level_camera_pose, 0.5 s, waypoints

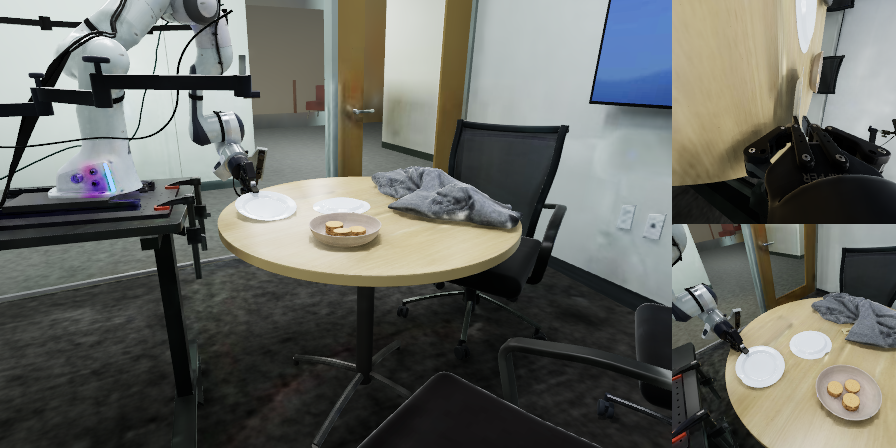R -263 367 1327, 48 41 -78, 24 -91 -33, 13. Camera 415, 0 34 94, 100 0 0
R434592582548541422524409467013

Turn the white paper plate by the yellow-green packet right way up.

R434592582548541422521409465020
